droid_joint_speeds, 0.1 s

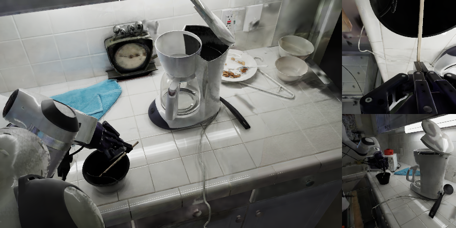R joints -43 -30 56 -151 -22 124 112, 388 -60 143, -1 -68 -73, 100 -1 -1, 4. Camera -209 3 908, 65 -21 -73, -31 -95 0

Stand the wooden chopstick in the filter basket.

[-0.06, 0.05, 0.07, -0.03, -0.05, 0.06, 0.08, 0.99]
